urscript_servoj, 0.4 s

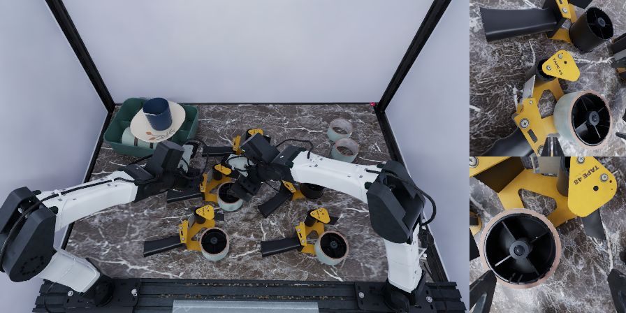R joints 53 119 91 -31 -7 -10, 313 17 91, 22 48 -85, 89 -46 -3, 94. L joints -38 89 52 -13 8 -25, 312 142 111, 44 -50 -75, -32 -86 39, 2. Camera -121 12 860, 57 3 -82, 2 -100 -2
servoj([0.9233, 2.0799, 1.5952, -0.5444, -0.1269, -0.1733]) # right
rq_move(3) # right
servoj([-0.6630, 1.5492, 0.9113, -0.2250, 0.1386, -0.4436]) # left
rq_move(248) # left

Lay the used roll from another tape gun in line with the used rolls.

servoj([0.9643, 2.1257, 1.6751, -0.5891, -0.1542, -0.2006]) # right
rq_move(0) # right
servoj([-0.6541, 1.5311, 0.8919, -0.1873, 0.1601, -0.4349]) # left
